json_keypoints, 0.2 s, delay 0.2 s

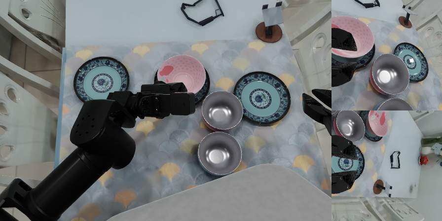R 387 -335 238, 80 21 -56, 28 -96 3, 22. L 463 -51 106, 34 -59 -73, -89 5 -45, 23. Camera 146 28 870, 34 -3 -94, -8 -100 0
{"right": {"points": [291.6, -360.4, 305.4, 381.4, -314.5, 237.1, 393.1, -355.0, 238.3]}, "left": {"points": [422.6, 19.1, 194.3, 444.3, -50.5, 96.6, 482.3, -52.4, 115.6]}}

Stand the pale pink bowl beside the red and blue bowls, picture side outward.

{"right": {"points": [291.3, -360.4, 305.4, 381.1, -314.3, 237.1, 392.9, -355.1, 238.3]}, "left": {"points": [434.7, 17.5, 167.4, 455.8, -52.1, 69.6, 494.5, -54.2, 88.9]}}
